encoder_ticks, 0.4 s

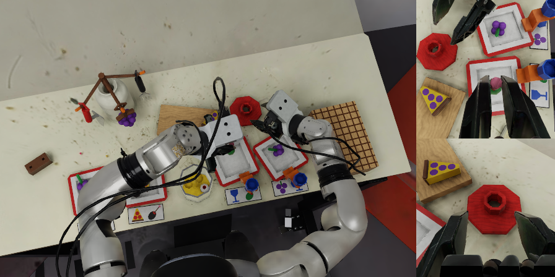R joints -40 -62 28 24 45 12 45, 362 -211 56, 59 57 -57, 69 -73 -1, 45. L joints -89 22 -57 11 -54 60 -27, 282 -120 124, 4 -67 -74, -100 -7 0, 9. Camera 68 -26 935, 28 -6 -96, -20 -98 0
1598,1343,2363,2323,2556,2188,2558,45,1031,2296,1396,2172,1430,2732,1736,9

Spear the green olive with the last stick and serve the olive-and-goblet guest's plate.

1573,1384,2380,2376,2528,2170,2552,46,1115,2212,1422,2197,1420,2761,1909,3
